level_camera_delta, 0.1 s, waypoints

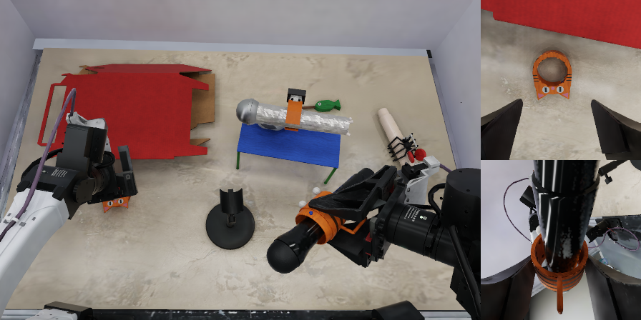R 137 524 147, -74 47 48, 24 85 -46, 60. L -261 766 273, -8 89 46, 98 -2 20, 85. Camera 862, 3 91 41, 100 -3 0

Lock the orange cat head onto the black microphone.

R500501499499500500480 L490520510499500502501
